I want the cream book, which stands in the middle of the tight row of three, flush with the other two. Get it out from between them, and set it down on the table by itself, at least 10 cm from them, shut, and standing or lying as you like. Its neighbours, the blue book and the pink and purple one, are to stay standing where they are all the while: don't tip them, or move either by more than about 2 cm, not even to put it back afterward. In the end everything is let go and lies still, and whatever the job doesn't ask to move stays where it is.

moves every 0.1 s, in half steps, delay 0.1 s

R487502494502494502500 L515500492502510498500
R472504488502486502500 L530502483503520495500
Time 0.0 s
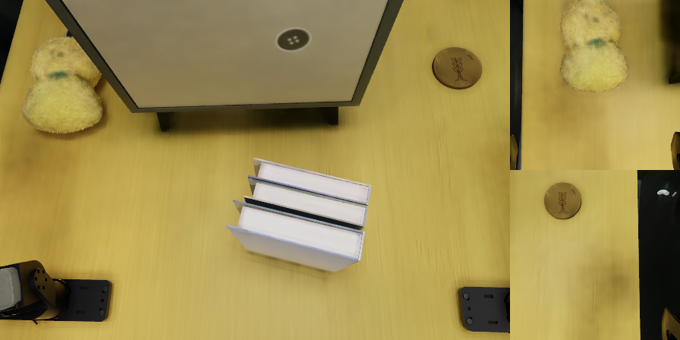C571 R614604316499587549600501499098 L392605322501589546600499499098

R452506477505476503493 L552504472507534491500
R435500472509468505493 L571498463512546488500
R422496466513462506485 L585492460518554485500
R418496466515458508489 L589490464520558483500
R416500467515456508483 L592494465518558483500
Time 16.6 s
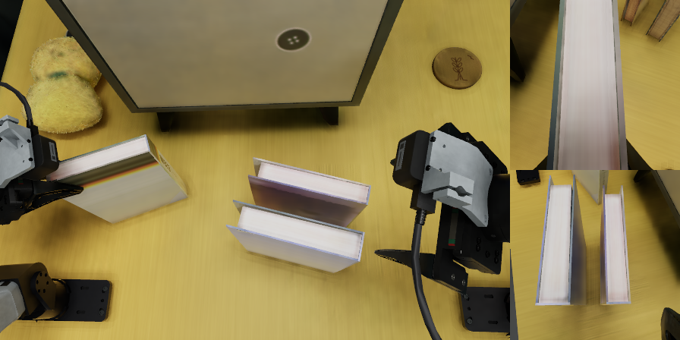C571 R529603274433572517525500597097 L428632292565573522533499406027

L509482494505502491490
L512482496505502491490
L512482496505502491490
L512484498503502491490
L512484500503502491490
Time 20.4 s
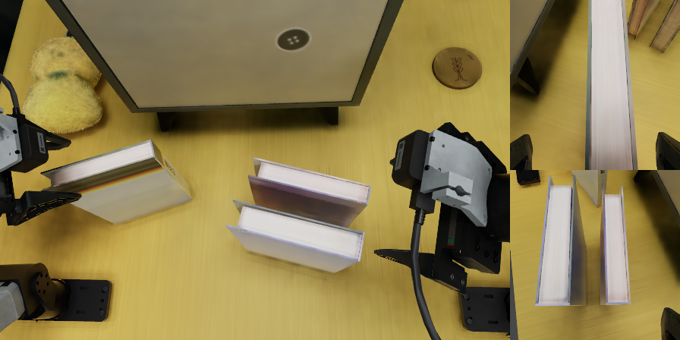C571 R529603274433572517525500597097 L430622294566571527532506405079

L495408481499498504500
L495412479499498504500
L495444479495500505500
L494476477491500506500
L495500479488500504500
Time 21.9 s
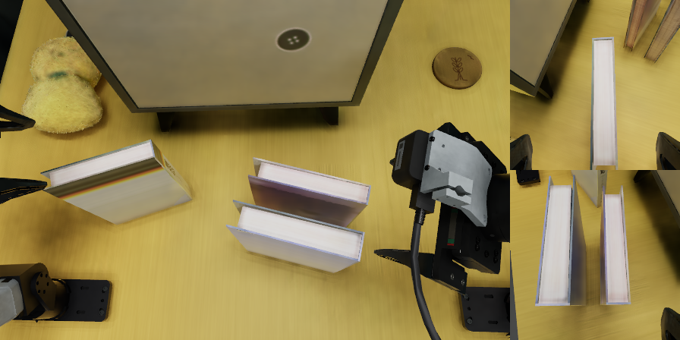C571 R529603274433572517525500597097 L429605292564572528532508406079

hold
hold
hold
hold
hold
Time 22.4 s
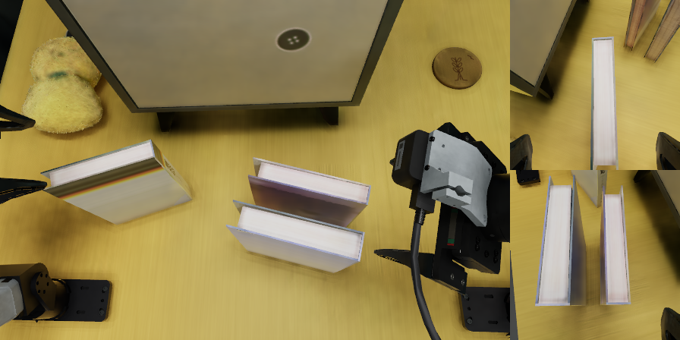C571 R529603274433572517525500597097 L429605292564572528532508406079

hold
hold
hold
hold
hold
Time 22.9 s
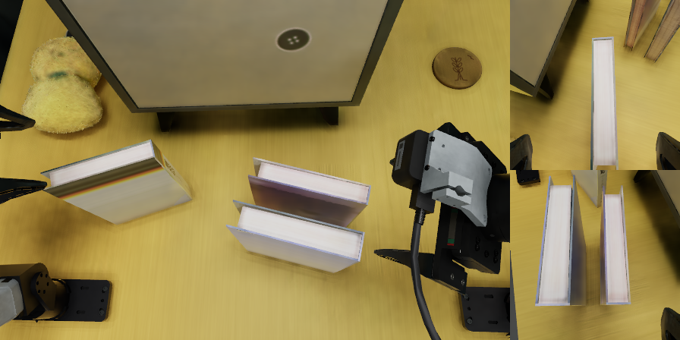C571 R529603274433572517525500597097 L429605292564572528532508406079

done
